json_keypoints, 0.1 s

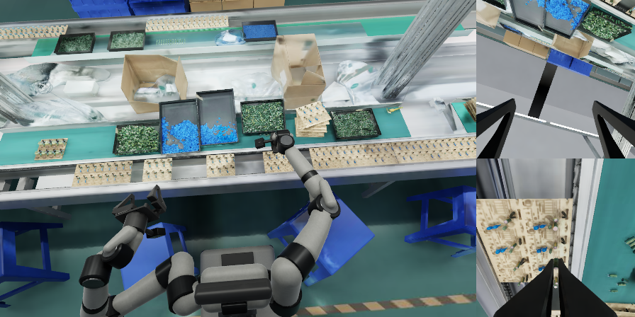R 566 -235 30, 1 -3 -100, 100 0 1, 5. L 279 256 376, 92 1 -39, -14 94 -32, 89. Camera 38 -25 1090, 43 -2 -90, -7 -100 -2
{"right": {"points": [565.2, -231.5, 149.7, 553.4, -235.0, 29.6, 578.4, -235.0, 29.8]}, "left": {"points": [169.0, 255.1, 423.4, 271.6, 307.4, 359.0, 287.3, 204.8, 393.8]}}

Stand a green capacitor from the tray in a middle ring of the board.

{"right": {"points": [564.0, -233.5, 140.6, 554.0, -236.8, 20.5, 576.1, -236.9, 20.7]}, "left": {"points": [169.0, 255.1, 423.4, 271.6, 307.3, 359.1, 287.3, 204.9, 393.8]}}
